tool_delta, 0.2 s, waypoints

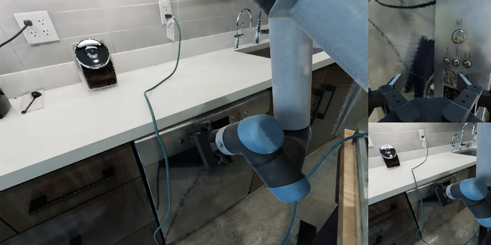R 34 407 465, -35 66 67, -31 -75 58, 85. Camera 285, -5 55 83, 100 9 0

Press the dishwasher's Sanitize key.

R511489505500500500499
